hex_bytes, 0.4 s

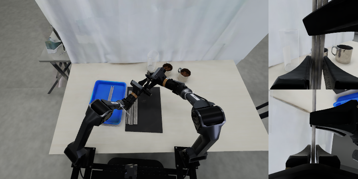R 73 722 496, -68 37 64, -66 8 -75, 9. L 73 783 492, 65 -5 76, 76 0 -65, 18. Camera 928, -2 88 48, 100 2 0

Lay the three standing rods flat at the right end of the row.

7FE7F67FF8087FE80DEA38047FD8077FE7F8806E39
